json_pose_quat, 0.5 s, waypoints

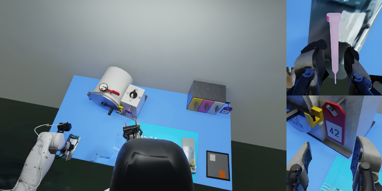R 457 84 128, 96 26 -13, 26 -97 -2, 58. L 331 439 16, 13 0 -99, -1 -100 0, 23. Camera 64 4 1167, 48 2 -87, 5 -100 1
{"right": {"position": [0.457, 0.084, 0.128], "rotation": [0.092, -0.747, -0.091, -0.652], "gripper": 0.058}, "left": {"position": [0.331, 0.439, 0.016], "rotation": [0.001, -0.998, 0.005, -0.063], "gripper": 0.023}}

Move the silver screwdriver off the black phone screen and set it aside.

{"right": {"position": [0.457, 0.084, 0.129], "rotation": [0.092, -0.747, -0.090, -0.652]}, "left": {"rotation": [0.001, -0.998, 0.004, -0.063], "gripper": 0.000}}
